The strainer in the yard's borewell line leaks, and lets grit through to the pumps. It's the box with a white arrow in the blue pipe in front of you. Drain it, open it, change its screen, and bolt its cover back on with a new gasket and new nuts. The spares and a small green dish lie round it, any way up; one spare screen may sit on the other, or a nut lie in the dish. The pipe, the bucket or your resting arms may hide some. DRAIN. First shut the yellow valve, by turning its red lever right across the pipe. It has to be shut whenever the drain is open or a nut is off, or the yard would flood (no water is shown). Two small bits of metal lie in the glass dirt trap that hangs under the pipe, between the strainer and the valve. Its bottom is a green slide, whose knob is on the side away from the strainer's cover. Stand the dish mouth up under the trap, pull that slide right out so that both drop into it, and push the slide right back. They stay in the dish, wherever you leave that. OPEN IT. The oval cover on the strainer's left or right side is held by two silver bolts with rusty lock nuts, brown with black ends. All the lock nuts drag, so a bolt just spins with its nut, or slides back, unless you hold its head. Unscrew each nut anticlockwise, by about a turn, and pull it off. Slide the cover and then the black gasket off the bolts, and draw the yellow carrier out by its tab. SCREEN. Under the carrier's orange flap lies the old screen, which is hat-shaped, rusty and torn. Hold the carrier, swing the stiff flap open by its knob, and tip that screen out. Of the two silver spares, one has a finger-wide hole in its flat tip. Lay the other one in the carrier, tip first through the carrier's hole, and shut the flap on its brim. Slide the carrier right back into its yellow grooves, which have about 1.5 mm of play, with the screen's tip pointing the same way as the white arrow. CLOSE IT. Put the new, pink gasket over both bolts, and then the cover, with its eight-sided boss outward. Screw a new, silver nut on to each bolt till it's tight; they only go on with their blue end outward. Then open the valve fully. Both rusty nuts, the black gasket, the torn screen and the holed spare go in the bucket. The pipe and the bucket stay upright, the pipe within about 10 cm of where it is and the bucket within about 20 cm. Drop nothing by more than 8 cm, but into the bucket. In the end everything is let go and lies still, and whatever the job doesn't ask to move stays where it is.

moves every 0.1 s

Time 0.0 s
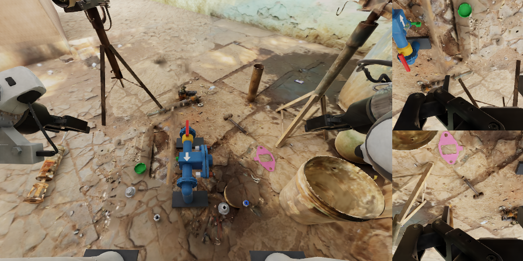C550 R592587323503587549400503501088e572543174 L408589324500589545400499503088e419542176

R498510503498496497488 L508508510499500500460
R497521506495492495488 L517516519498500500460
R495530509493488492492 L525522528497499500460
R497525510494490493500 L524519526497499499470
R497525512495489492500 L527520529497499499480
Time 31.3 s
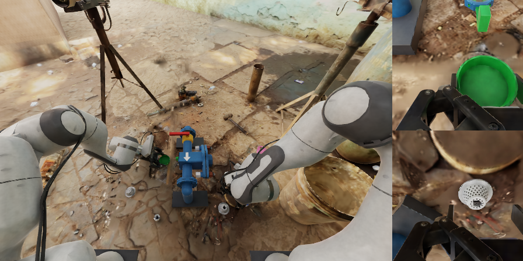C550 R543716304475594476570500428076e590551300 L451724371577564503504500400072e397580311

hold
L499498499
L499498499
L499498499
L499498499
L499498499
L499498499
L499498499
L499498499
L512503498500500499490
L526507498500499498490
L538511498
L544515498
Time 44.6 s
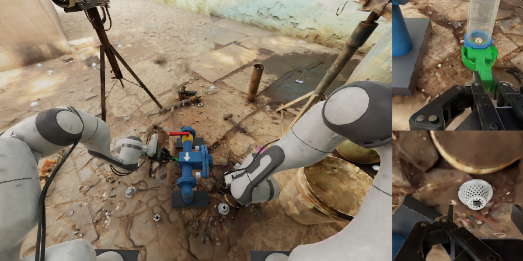C550 R542716304475594476570500428076e590551300 L465717371586551505506500400016e396580311

L478499500
L479499500
L479499500
L479499500499502502490
L481499500499502502490
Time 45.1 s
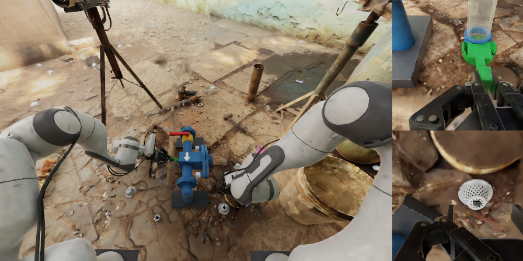C550 R542716304475594476570500428076e590551300 L462717371586551505506500400016e394580311

L483499500499502502490
L483499500499502502490
L483499500499502502490
L483499500499502502490
L483499500499502502490
L483499500499502502490
L483499500499502502490
L483499500499502502490
L483499500499502502490
L483499500499502502490
L483499500499502502490
L483499500499502502490
L483499500499502502490
L483499500499502502490
L483499500499502502490
L483499500499502502490
L483499500499502502490
L492499500499502502490
L502499501499502502490
L512499501499502502490
L520500502499502502490
L521500502499502502490
L525500502
L525500502
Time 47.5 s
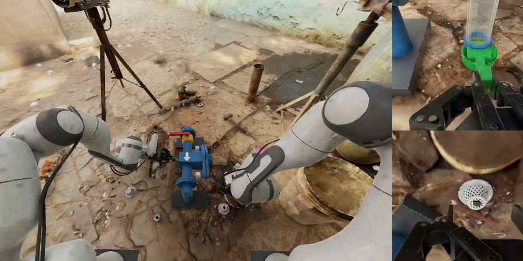C550 R542716304475594476570500428076e590551300 L466717371585552505505501400016e396580311

L523500502
L520500502
L518500502
L516500502
L515500502
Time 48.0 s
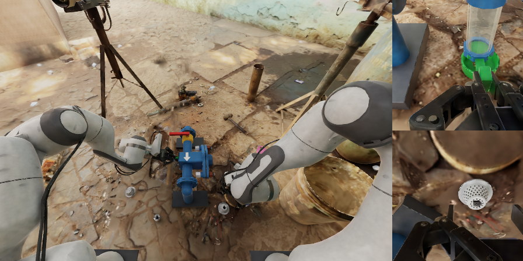C550 R542716304475594476570500428076e590552300 L471717371585552504504501400016e398581312

L516500502
L516500502
L516500502
L516500502
L516500502
L516500502
L516500502
L516500502
L516500502
L516500502
L516500502
L516500502
L516500502
L516500502
L516500502
L516500502
L516500502
R495514498 L510500502
R491528497 L505501501500500500490
R490532497 L503501501
R490536497 L503501501
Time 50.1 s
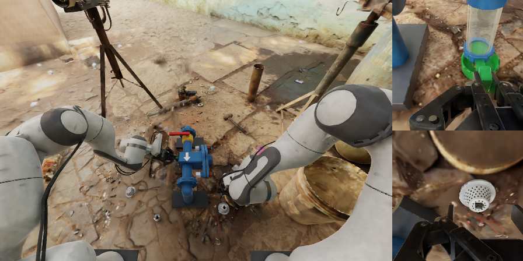C550 R541719303475593475570499429076e589554302 L472717371585552504504501400016e399581312

R491537497 L503501501
R493535497 L503501501500500500526
R494534497 L503501501500500500527
R496526498 L503501501500500500526
R499518500 L503502498499500500517
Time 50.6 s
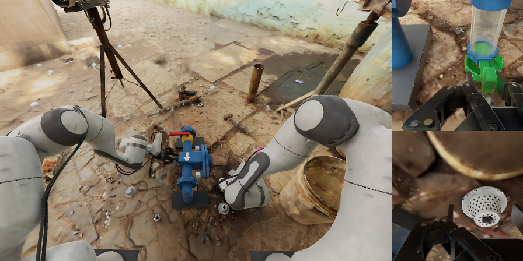C550 R537729301474593474570499429076e586565309 L472716373585552505505502400038e399581312

R501511501 L503503495499501500508
R502507502 L503502495
R503505502502500498500 L491495496
R503505502 L482489497
R502505501 L475485497
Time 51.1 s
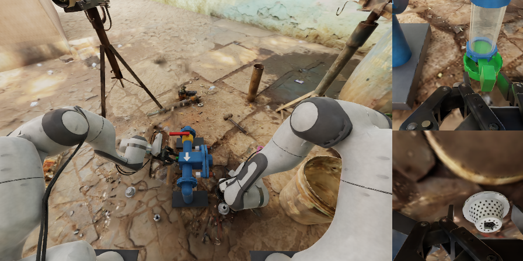C550 R538731301475594475570500429076e585567309 L471717372585552505505502400042e399581312

R501503500 L478484496
R500502500 L479481493
L481481490
L483482487498503500500
L484483486498503500500
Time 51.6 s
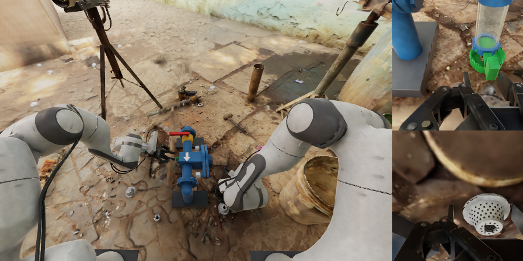C550 R538732302476594476570499429076e583567310 L465714375585552507507503400042e397579311

L485484486498503500500
L486484485498503500500
L486484485498503500500
L486485485498504500500
L488486485498504500500
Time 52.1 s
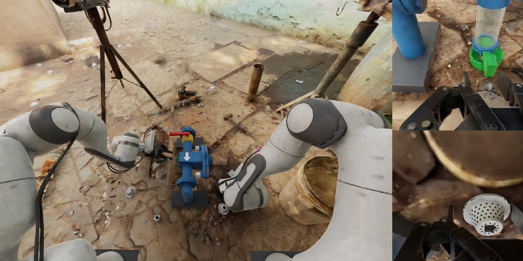C550 R538732302476594476570499429076e583567310 L462712375585552508508503400042e396577310

R500500499500500500460 L490488485498504500500
R500500499500500500460 L493489485498504500500
R500500499500500500460 L494490485498504500500
R500500500500500500460 L500500500500500500500
R500500500500500500460
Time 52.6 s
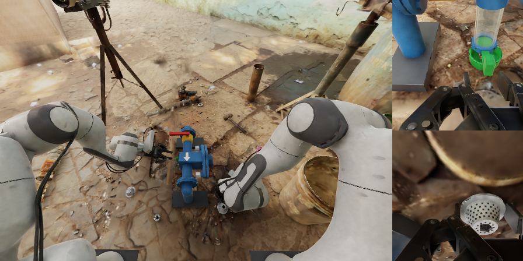C550 R538731302476594476570500429061e583567310 L461711374585552508507503400042e395576310

R500500500500500500460
R500500500500500500460
L499498498
L498496495499501500500
R500501500 L497494493
L496493491498502500500
L495491488498503500500
R501501499 L494489486498503500500
L494489487498503500500
L494490488498503500500
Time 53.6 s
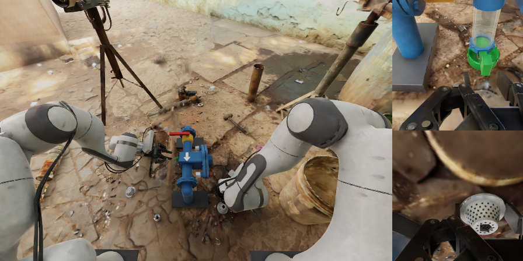C550 R538731302476594476570500429061e583567310 L461710373585552507507503400042e395575310

L495492489498503500500
L496493490498502500500
L497494490497502500500
L497494491497502500500
L497495493
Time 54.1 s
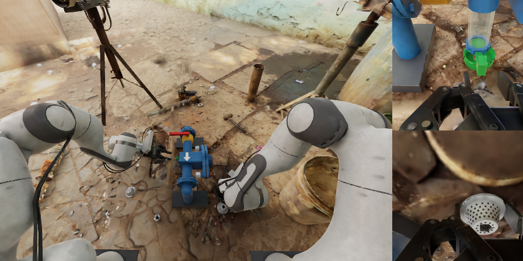C550 R538731302476594476570500429061e583567310 L460709372585552505505502400042e395574309

L497496496
L499497498
hold
hold
hold
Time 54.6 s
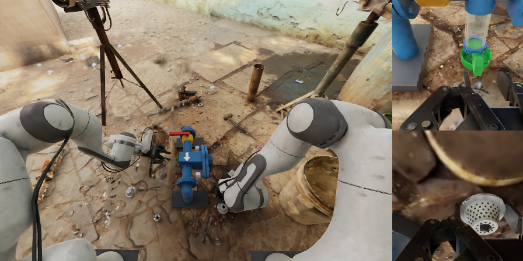C550 R538731302476594476570500429061e583567310 L459708371585552504504500400042e395572309

hold
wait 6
R500487499 L489503491499497506534
R500473499 L477504482497495512534
R501466499 L472504478497494514532
R503452501499501499490 L467501474496492516522
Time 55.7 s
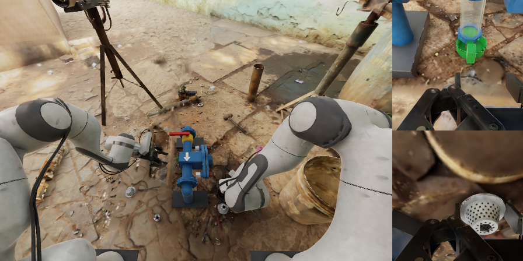C550 R538729302475594477570500429061e584564308 L454711367581559504507498400067e395569307

R505442503498502498490 L465498472496491518513
R507441502497502498490 L467498472496491517500
R514438502496502495490 L468497472496491517500
R520438501495503494490 L469498472496492517500
R524438501495504492490 L469499472495492518500
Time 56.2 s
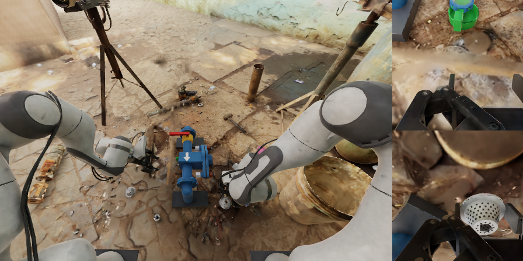C550 R540714305476594475567498425061e590550299 L442712358567573507516495401076e397559304

R521449500496504493490 L477498478496493514500
R522450499495504492490 L477498478497493514500
R522449498494505492490 L474499477497492515500
R523445499494506491490 L470500474496492516500
R519453499495505492490 L476499478497493513500
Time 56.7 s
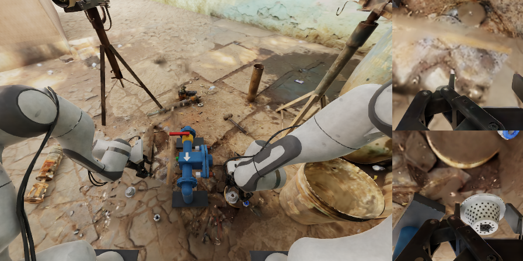C550 R547699308479594472561490421061e592537286 L433713350554584508524494403076e401554301

R522452498495505492490 L475498478497493513500
R522451496495505492490 L473498477496493515500
R523447497494505491490 L470499474496492516500
R520456497496503492490 L477498479497493513500
R521454498496503492490 L477497478497493514500
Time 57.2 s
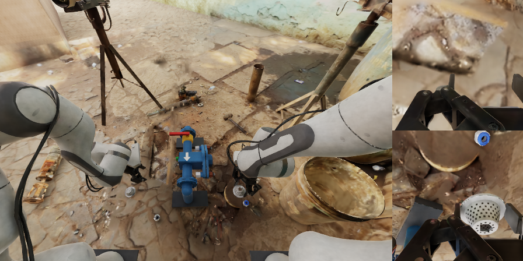C550 R554686310484594469553482417061e588526272 L424714343540591507531494405076e404550300

R521452498495503492490 L473498477496493515500
R522448499494504492490 L470498474496492516500
R517456500496502494490 L476498479497494513500
R517454501496503494490 L476497477497493513500
R517452500495503495490 L473498476497493515500
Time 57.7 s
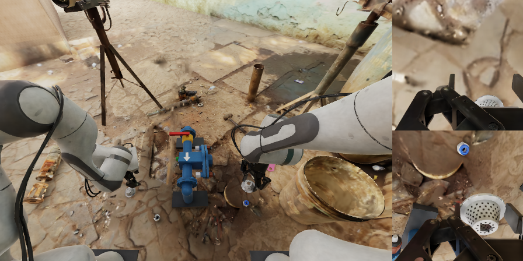C550 R562673312490593465546474415061e578520260 L415715335525597505538495408076e407549299

R518448501494504494490 L470498473496492516500
R513456501496503496490 L477498478497494513500
R515457501495504496490 L476498477496494513500
R518457499494505497490 L473498476496493515500
R522454499493507497490 L469498472496492517500
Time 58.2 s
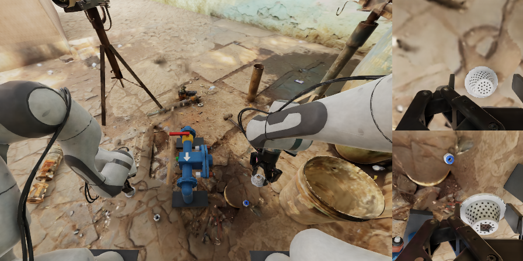C550 R570661313494592461539466414061e572518252 L406715328509600502545498411076e410549300

R516461500495505498490 L477498477497494514500
R520462500494505497490 L486499483498496509500e506503503
R523463498493505497490 L494501490498497505500
R529461497492505497490 L497501494499499504500
R522467498494504498490 L497501497499500503500e503502502
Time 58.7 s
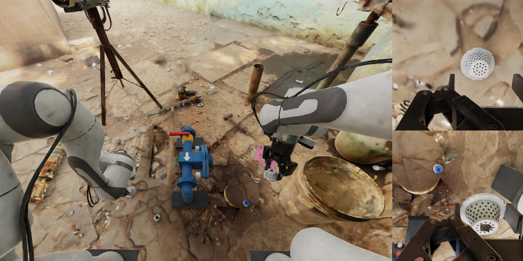C550 R581651315494590456531460414061e572518249 L402714324502600500549500413076e412549300

R525469498493504498490 L498501498
R527471497492505498490 L496501498
R532470496491505499490 L497501498
R523476498493504500490 L498502498
R524480498493504502490 L500502498e497502501
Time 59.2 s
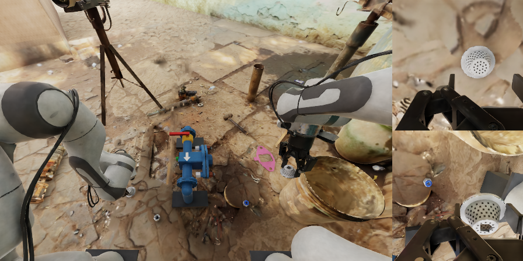C550 R595643314494587451524454415061e575518250 L401714323500600500549500413076e413549301

R527482498492504502490
R532482497491505502490
R523484499492504503490
R525485500492504503490
R527485500492504504490
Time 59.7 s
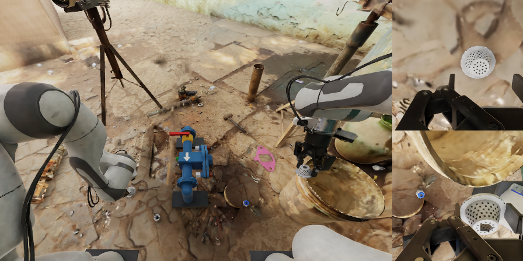C550 R609641313491584446519448417061e583519254 L401715323499600500549500413076e412550301

R532485499491505503490
R523486500493504503490
R525486501493504504490
R527486500492504504490
R532484500492504504490
